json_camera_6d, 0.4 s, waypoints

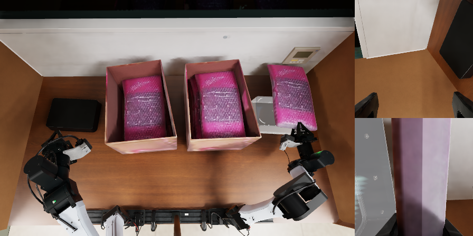R 556 34 933, -7 -92 39, 9 -40 -91, 31. L -420 75 733, -32 -67 67, 15 66 73, 62. Camera 1064, 0 -33 -94
{"right": {"position": [0.556, 0.034, 0.933], "rotation": [-0.993, 0.030, -0.116, 0.094, -0.398, -0.913], "gripper": 0.031}, "left": {"position": [-0.420, 0.075, 0.733], "rotation": [0.936, -0.334, 0.112, 0.150, 0.665, 0.732], "gripper": 0.062}}

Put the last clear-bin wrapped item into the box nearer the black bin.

{"right": {"position": [0.556, 0.024, 0.896], "rotation": [-0.996, 0.075, -0.047, 0.018, -0.345, -0.939], "gripper": 0.000}, "left": {"position": [-0.419, 0.075, 0.733], "rotation": [0.935, -0.337, 0.113, 0.151, 0.664, 0.732], "gripper": 0.063}}
